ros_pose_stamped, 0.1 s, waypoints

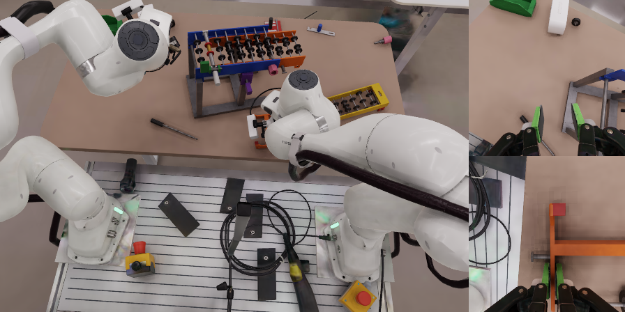R 228 -165 15, 0 0 -100, 99 17 0, 6. L 343 214 260, 55 15 -82, 52 -83 19, 38. Camera -258 -27 1010, 40 1 -92, 6 -100 1
right_pose: {position: {x: 0.2283, y: -0.1645, z: 0.0150}, orientation: {x: -0.646, y: -0.764, z: 0.001, w: 0.001}}
right_gripper: {position: 0.0063}
left_pose: {position: {x: 0.3434, y: 0.2141, z: 0.2600}, orientation: {x: 0.909, y: 0.291, z: 0.299, w: 0.011}}
left_gripper: {position: 0.0380}

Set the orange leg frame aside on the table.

right_pose: {position: {x: 0.2283, y: -0.1645, z: 0.0170}, orientation: {x: -0.645, y: -0.765, z: 0.002, w: 0.002}}
right_gripper: {position: 0.0000}
left_pose: {position: {x: 0.3441, y: 0.2140, z: 0.2606}, orientation: {x: 0.909, y: 0.290, z: 0.300, w: 0.008}}
